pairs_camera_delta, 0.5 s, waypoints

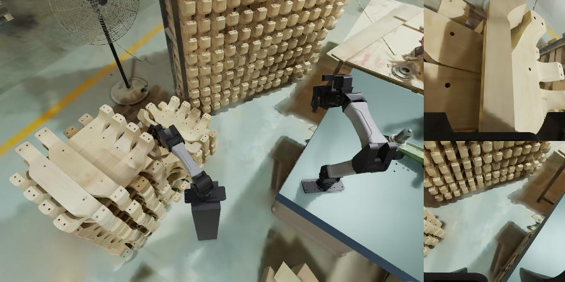R 529 -180 1159, -5 -26 96, 100 -6 3, 74. L -325 -46 1658, -31 -30 90, 46 -88 -13, 37. Camera 1109, 1 -54 -84

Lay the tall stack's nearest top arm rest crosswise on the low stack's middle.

R: position x=+0 y=+0 z=+0 rotation rx=-0.1 ry=+0.0 rz=+0.0 | L: position x=+38 y=-21 z=+35 rotation rx=+9.1 ry=+5.0 rz=-2.0 grip=-37
